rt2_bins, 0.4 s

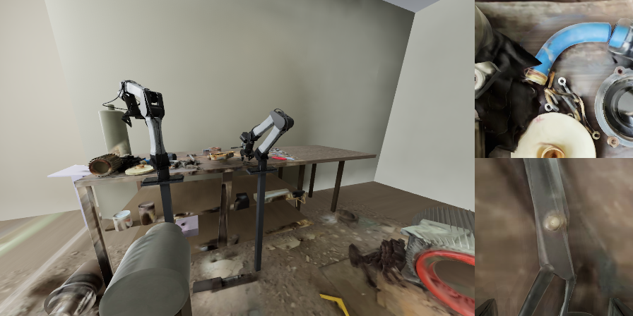R 209 -262 403, 54 1 -84, 0 -100 -1, 57. L 279 483 679, 49 1 -87, 0 -100 -1, 98. Camera -824 115 676, 93 -28 -23, -28 -96 0

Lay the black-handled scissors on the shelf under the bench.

0 92 133 128 125 126 129 105 128 128 128 128 128 128 0
